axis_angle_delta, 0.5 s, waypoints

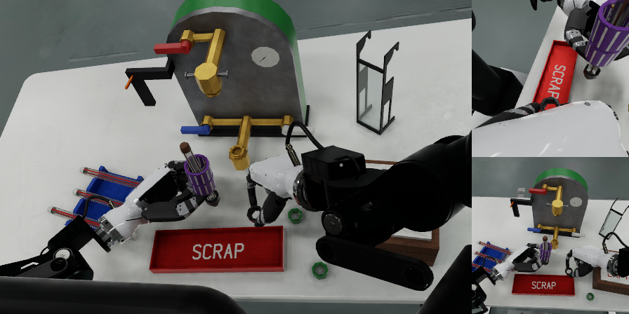R 301 -64 106, -29 65 -70, 94 33 -9, 24, tips -42 126 187, -45 171 205, -49 122 151, -69 128 142, -89 134 133. L 343 16 114, 6 -97 23, 100 6 -1, 14, tips 37 103 197, 40 153 209, 44 111 154, 66 116 149, 87 119 142. Camera 6 -209 714, 53 25 -81, 13 -97 -22

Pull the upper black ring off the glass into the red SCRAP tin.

right position: -0.7 -0.3 -3.2; rotation: -0.68 -0.35 0.65 2.5; gripper: 0.8; thumb: 0.0 0.0 0.0; index: 0.0 0.0 0.0; middle: 0.0 0.0 0.0
left rotation: 0.03 -0.15 -0.99 0.1; gripper: 0.0; thumb: 0.0 0.0 0.0; index: 0.0 0.0 0.0
